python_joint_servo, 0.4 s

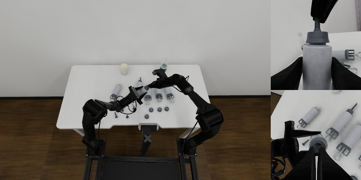R joints 24 92 -74 36 50 -20, 339 -62 255, 26 61 -75, 49 -75 -44, 5. L joints -34 107 -41 20 -58 10, 344 -18 191, 60 -79 -10, -77 -55 -31, 43. Camera -164 45 1079, 50 -1 -87, -1 -100 0
right.servo_j([0.423, 1.605, -1.297, 0.621, 0.870, -0.350])
right.gripper.move(0.005)
left.servo_j([-0.587, 1.869, -0.718, 0.344, -1.017, 0.178])
left.gripper.move(0.043)

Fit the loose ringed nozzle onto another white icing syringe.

right.servo_j([0.412, 1.582, -1.281, 0.623, 0.883, -0.358])
right.gripper.move(0.029)
left.gripper.move(0.031)
